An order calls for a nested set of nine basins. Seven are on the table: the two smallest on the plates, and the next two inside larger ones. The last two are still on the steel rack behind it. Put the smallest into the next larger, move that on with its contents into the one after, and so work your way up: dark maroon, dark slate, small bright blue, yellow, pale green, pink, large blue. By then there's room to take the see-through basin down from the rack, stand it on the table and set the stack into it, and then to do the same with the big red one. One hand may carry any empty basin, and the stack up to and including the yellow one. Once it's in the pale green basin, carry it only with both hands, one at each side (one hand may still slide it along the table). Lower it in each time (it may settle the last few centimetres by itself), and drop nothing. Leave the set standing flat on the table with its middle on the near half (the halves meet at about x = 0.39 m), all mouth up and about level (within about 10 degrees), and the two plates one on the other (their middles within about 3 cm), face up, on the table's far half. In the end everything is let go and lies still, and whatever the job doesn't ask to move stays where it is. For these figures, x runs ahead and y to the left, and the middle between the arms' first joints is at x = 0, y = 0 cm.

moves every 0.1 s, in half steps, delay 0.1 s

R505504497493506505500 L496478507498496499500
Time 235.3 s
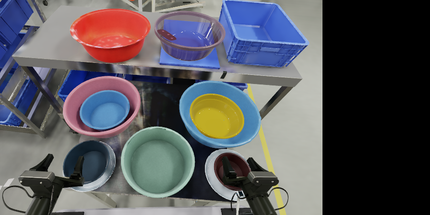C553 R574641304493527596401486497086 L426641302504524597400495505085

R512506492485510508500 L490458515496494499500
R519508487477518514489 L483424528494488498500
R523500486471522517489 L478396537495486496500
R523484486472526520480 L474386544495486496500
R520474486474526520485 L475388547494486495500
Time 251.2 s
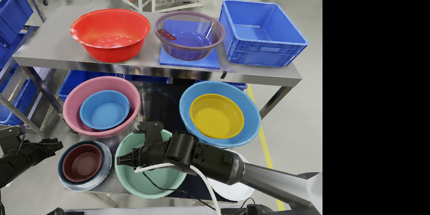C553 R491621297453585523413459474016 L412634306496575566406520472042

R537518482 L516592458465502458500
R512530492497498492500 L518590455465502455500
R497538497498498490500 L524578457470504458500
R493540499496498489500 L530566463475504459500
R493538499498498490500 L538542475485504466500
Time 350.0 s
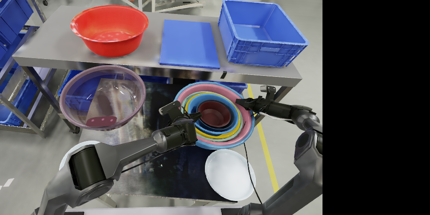C553 R599645374448554566416457468026 L525649343510576565414539467025

R469428499506498500490 L475430504
R465420504508498499490 L469422508
R471428506510498501490 L475432510507502501490
R479440506510498501490 L484446510506502500490
R485452505510498501490 L491456511506502500490
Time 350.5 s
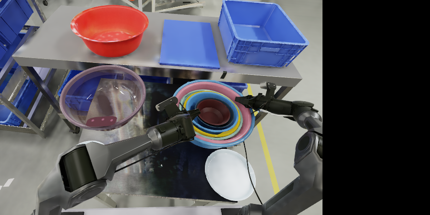C553 R596640374448555565416457469026 L522643342509577563414538466025

R488456505508498499490 L494460510506502500490
R488456505511498499490 L494460510507502498490
R489454506511498499490 L494460510507502498490
R489460506508498499490 L495464509506502500490
R492470506508496499490 L496472507
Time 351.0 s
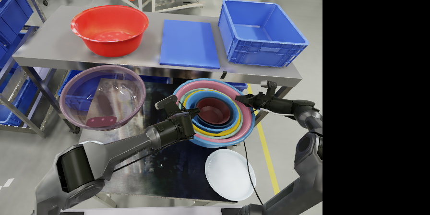C553 R595636374448554566416457468026 L521639343510576564414539467025

R493482505507496498490 L499484504
R496494502 L502494501
hold
hold
hold
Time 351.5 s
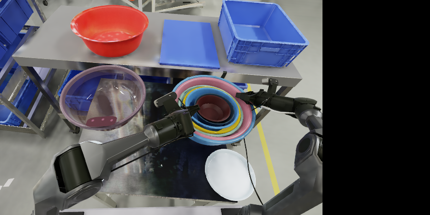C553 R594635375447552567416457467026 L521638343510576565414539468025

hold
hold
hold
hold
R482482500 L486482501
R467464501 L469462505
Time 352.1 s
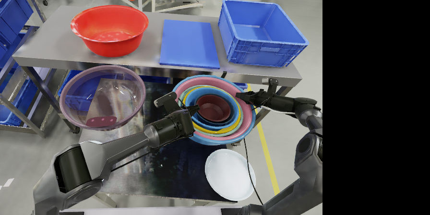C553 R594634375447552567416458467026 L521638343510575565414539468025

R438442504499500502490 L440438508
R418428505497502500490 L418424511499502502490
R404428509496504502490 L405424514
R402434512496506502490 L399430518497504503490
R399444515494506500490 L397442523
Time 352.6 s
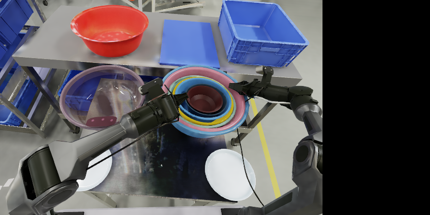C553 R578619376447550568416457467026 L504621346509576565413538469025

R399452518494508500490 L397452526497506500490
R398458519496508499490 L394462529497506500490
R398462522497510500490 L393468534500506500490
R397466526498512499490 L392476535500506500490
R397466529501514498490 L392482538501506498490
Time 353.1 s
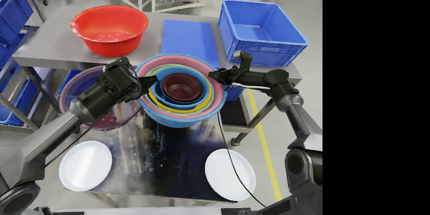C553 R553609379446552566417454468026 L479610350510577563412536470025

R398468530504514498490 L394488542503508497490
R397470535505516497490 L394494545503508497490
R398474538508516497490 L395500546504506495490
R395472541513516498490 L397502548504506495490
R395472543515516498490 L397506550505506494490
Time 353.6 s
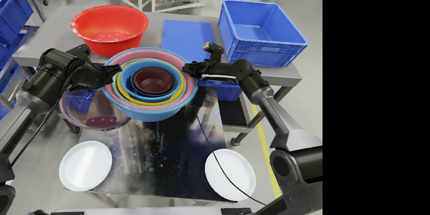C553 R524606380447556563417452472026 L449605354510579561410534472025

R394470545517518499490 L397508553508508494490
R391472545521518500490 L397512553508508494490
R391472545523516501490 L396516555509508492490
R395482549526516501490 L399528560508508491490
R400488550528516501490 L403536564508508491490
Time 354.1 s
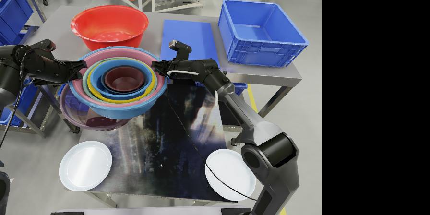C553 R499611381451561562415452479026 L422609359512579560409532475025

R420490552530514502490 L425536561509506489490
R437484551534510504490 L443534556509504489490
R469464550537508503490 L476518548512502489490
R492446549540506503490 L499500544515502489490
R503434548541504502490 L512488540516500488490
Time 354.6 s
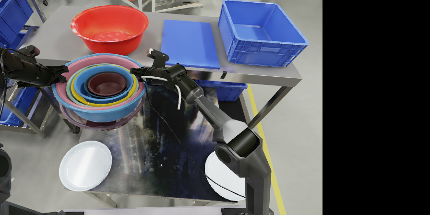C553 R488619382454564562413452484026 L411616362513581557408531477025

R506430548543504503490 L515486537516500488490
R507432546540504503490 L516486536516500488490
R506434545540504503490 L515486534515500489490
R505436542539502505490 L513488530512498489490
R502442537534500504490 L511490521509498489490
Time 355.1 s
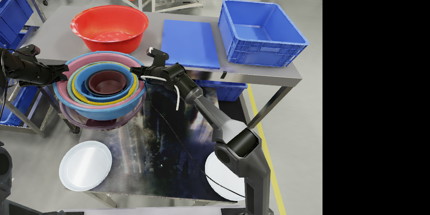C553 R489616384455560566413454483026 L411615365515578561408533480025

R499450531529500504490 L511492512505496491490
R497456524523500504490 L509496505502496491490
R495464517520498504490 L507498501500498494490
R494470513516498506490 L505500497
R495478509510498506490 L504504495
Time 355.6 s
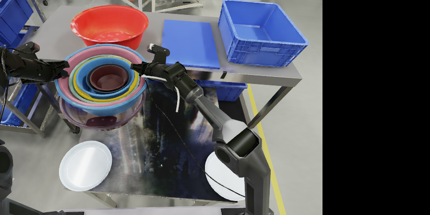C553 R489612387455554571413457478026 L412613367516575564410537479025

R496484505506500505490 L505506494
R496488502503500505490 L504508493
R494490500502500507490 L502508494
R496490499 L502508494
R497492500 L504508495
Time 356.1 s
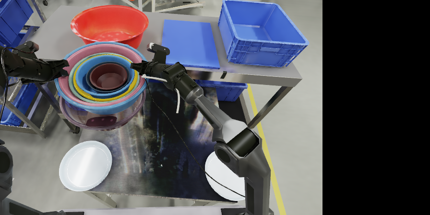C553 R489612388455552572413457477026 L412613367516575564410538478025

R498492499 L504506495
R498492499 L504506495
R498492499 L504506495
R498492499 L504506495
R498492499 L504504495
R498492499 L503504497
R498492499 L504504498
R498492499 L504504498
R498494499 L504502498
R500494500 L504502498
R498494499
R500494500
R498494499
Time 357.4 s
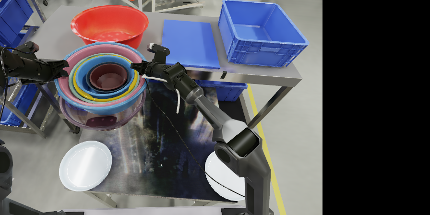C553 R489612388455552572413456477026 L412614367516576563410537479025

R498494499
R498496499
R498496499
R498496499
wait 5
R486512501496502499490 L489518504494500498490
R475526502490502496490 L476534509490502496490
R462554504490504496490 L463562515488502495490
R454580504490504496490 L453586520490504496490
R459588504493504499490 L459596520493504499490
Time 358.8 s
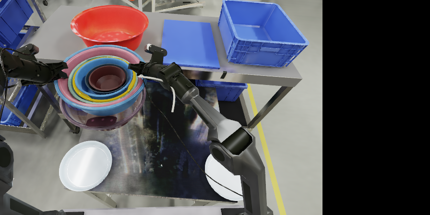C553 R484620388457557571412457482026 L407622368519578559410538478025

R466586508 L467594516
R478574507 L480578514
R485562505 L487568512
R489548501 L491554508
R490540499 L492544506
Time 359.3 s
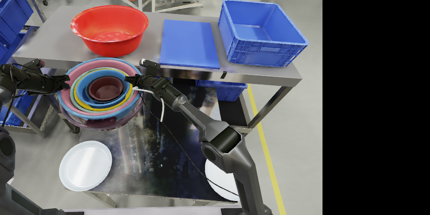C553 R482633389458558570412457483026 L404636370520579558410538479025

R493522499 L492528503
R491510498 L493518502
R494504498 L494510500
R494502498 L494508500
R494502498 L494508500
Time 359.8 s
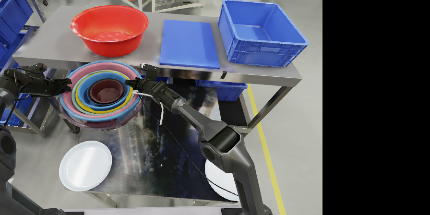C553 R482636389458557571412456483026 L404638370520579559410538480025

R494502498 L494508500
R494502498 L494508500
R494500498 L494506500
R496498499 L497504500
R497496497
R497496497
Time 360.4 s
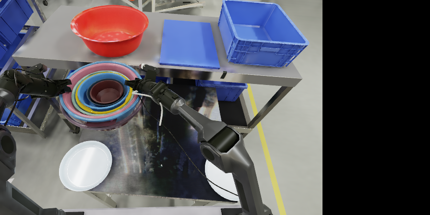C553 R481637389458557571412457483026 L404639370520579558410538480025

R497496497
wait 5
R498498499500500500520 L499500502498500499523
R498498499500500500520 L499500502498500499523
R500500500498500499516 L499498502500498497517
R517522507493504496500 L499488502502494494500
R525538511490506494500 L496488502501492493500
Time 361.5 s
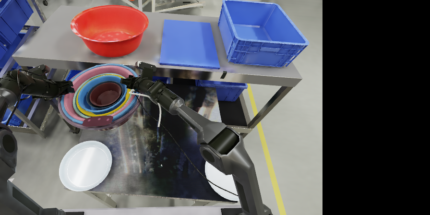C553 R477630388454552572413455477045 L405641371520580557408536482047

R528542511490506494500 L490490499501492496500
R526540510490506494500 L489492498501494496500
R532520509490506494500 L487484497
R537496506490504494500 L485476492498498499500
R548490476489504488500 L487470494
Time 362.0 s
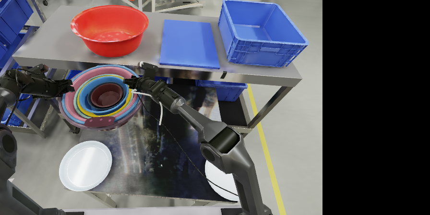C553 R481633389458557570411457482045 L404639370521579557410539480047

R555490444486504482500 L487470494
R573530417478506473495 L490482494
R580570403472506465495 L491492495
R584590398469508462493 L494498498
R587596395469508462495 L494500498
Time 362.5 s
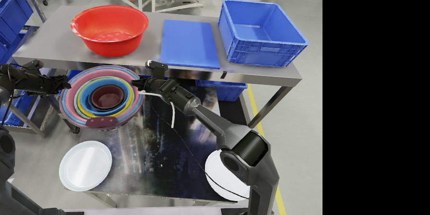C553 R493627375465565568407467484039 L403635370522579557410539480047

R590594395469510462494 L494502498
R591594394469510462500 L494502498
R593598395469510459494 L496502499
R595600392469510457500
R598604392467512455495
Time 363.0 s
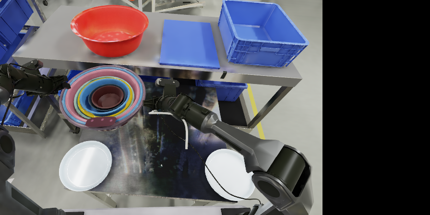C553 R509634352479578559402482489029 L403635370521580557410538480047

R602604390467514452500
R605604390467514450500
R611604390467514447500
R615604388468514445500
R619602386468514442500
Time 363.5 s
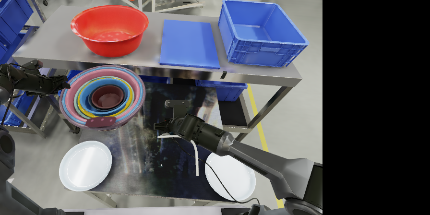C553 R521641333494586550400497493027 L402635370521580557410538479047

R622600386469514441500
R627598386469516441500
R630594386471516439500
R634590384471516437500
R627580396472516438500
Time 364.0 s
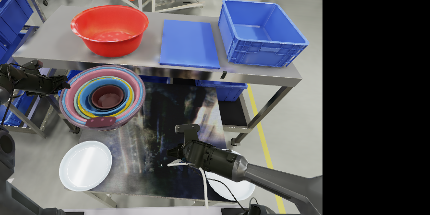C553 R534651313509591540401512494027 L402635370521580557410538479047

R620572409475516441500
R602556435481514446500
R587546459484512451500
R576538474487512454500
R575536478487512454500
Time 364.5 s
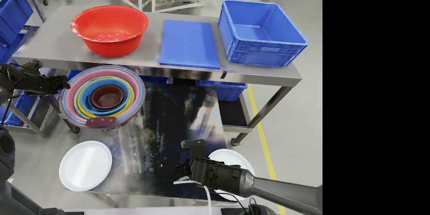C553 R540655304515592535402518495027 L402635370521580557410538479047

R575536478487512454500
R575536478487512454500
R567532482489510458500
R553522485492506466500
R539510492494504476500
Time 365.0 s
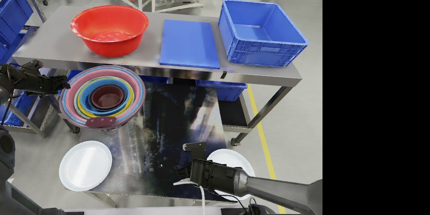C553 R546659302529591530405532497027 L402635370521580557410538479047

R527502494496504483500
R517500496498502490500
R510500498
R504500501
hold
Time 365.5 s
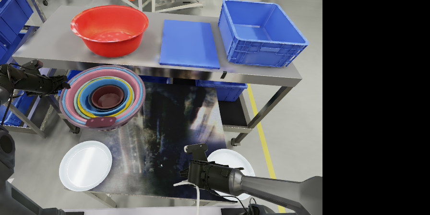C553 R549660301534589529407536498027 L402635370521580557410538479047

hold
R501514498497500497500
R501528498494500495500
R506540500495500496500
R507546501
R509540502
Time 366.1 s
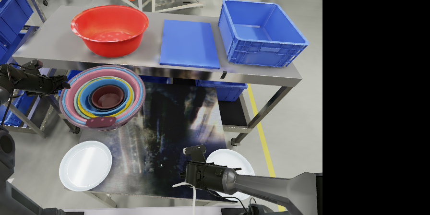C553 R550665301538589527409540496027 L402635370521580557410538479047

R506532502
R503518503
R499508502
R499504502
hold
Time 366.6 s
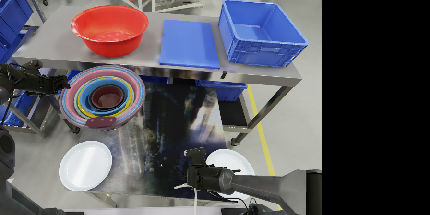C553 R551669301537589527408540496027 L402635370521580557410538479047

hold
hold
R498502499499502502473
R498502499499502502473
R498500499499500502488
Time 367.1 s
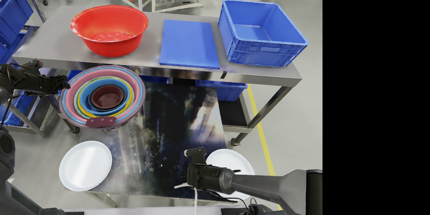C553 R551669301537589527408539497002 L402635370521580557410538479047

hold
hold
hold
R503488505
R505476512498498499499
R506468527501494498499
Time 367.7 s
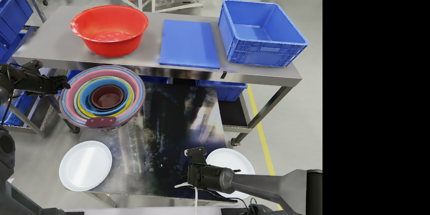C553 R552669302536589526408539497002 L402635370521580557410538479047

R505462542503490497499
R504468541504490498499
R501474535504490498499
R499480531504490498499
R498480530504492498499
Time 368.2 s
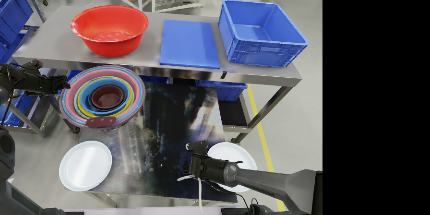C553 R553665307536589527408539492002 L402635370521580557410538479047

R498480530506492500499
R496482523504492501499
R495486517504494501499
R494486516504496501499
R492486515504496501499
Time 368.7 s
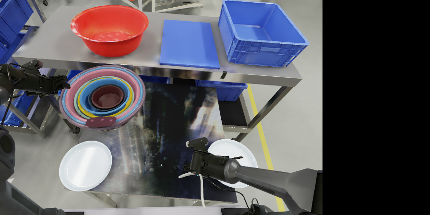C553 R553664309536589527409540491002 L402635370521580557410538479047

R492486515504496501499
R494488513504496501499
R496490510
R498492506
R499494504
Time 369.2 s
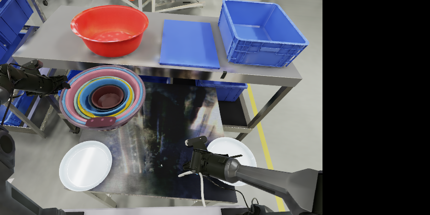C553 R552663310535589529409539490002 L402635370521580557410538479047

hold
hold
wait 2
R499498523502498501499
R497494546
R492494576503488503499
